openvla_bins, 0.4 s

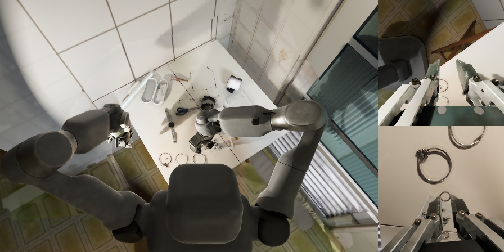R 74 106 1252, 1 39 92, -74 -62 27, 17. L -270 85 1182, 1 39 92, 12 -91 39, 26. Camera 1252, -1 -40 -92

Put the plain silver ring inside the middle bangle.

94 143 128 127 124 122 32 128 128 128 128 128 128 76
